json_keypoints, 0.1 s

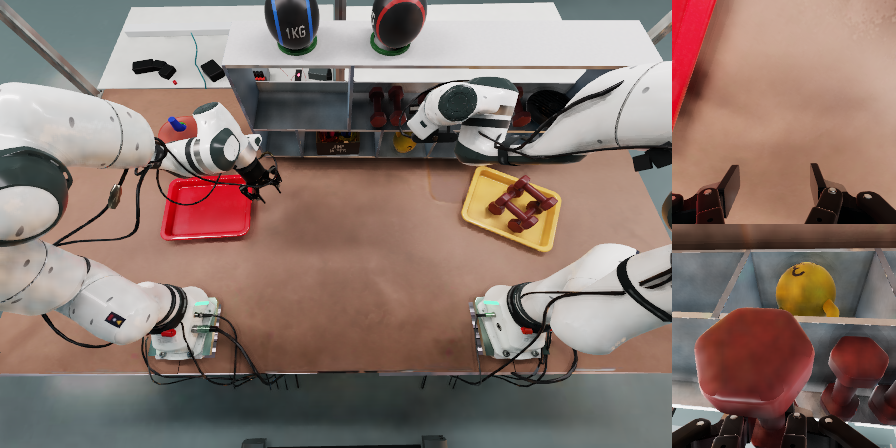R 598 -274 274, 66 -13 -74, 6 99 -12, 27. L 375 259 100, -21 -27 -94, 54 -83 12, 63. Camera -46 20 935, 35 1 -94, 0 -100 -1
{"right": {"points": [517.9, -257.9, 362.8, 596.1, -297.1, 277.3, 599.0, -250.6, 271.6]}, "left": {"points": [400.4, 291.9, 213.1, 397.3, 225.1, 105.2, 352.5, 293.7, 95.6]}}

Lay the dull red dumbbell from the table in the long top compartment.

{"right": {"points": [584.2, -248.3, 336.0, 664.9, -271.1, 249.5, 665.4, -251.3, 247.2]}, "left": {"points": [400.6, 291.8, 213.1, 397.3, 225.0, 105.2, 352.5, 293.6, 95.7]}}
